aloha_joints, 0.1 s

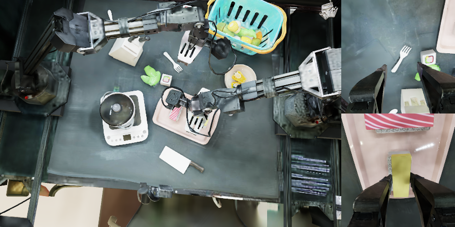R joints 8 13 22 0 53 29, -62 -103 41, 0 1 -100, 94 -33 -1, 25. L joints 15 41 -42 0 90 32, 143 -50 120, -1 1 -100, -95 32 1, 48. Camera -247 -15 953, 21 1 -98, 9 -100 1
[0.260, 0.723, -0.733, 0.004, 1.562, 0.567, 0.67, 0.148, 0.230, 0.389, 0.001, 0.917, 0.502, 0.36]

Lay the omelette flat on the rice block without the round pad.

[0.260, 0.717, -0.736, 0.005, 1.563, 0.567, 0.68, 0.147, 0.245, 0.391, 0.005, 0.914, 0.508, 0.00]
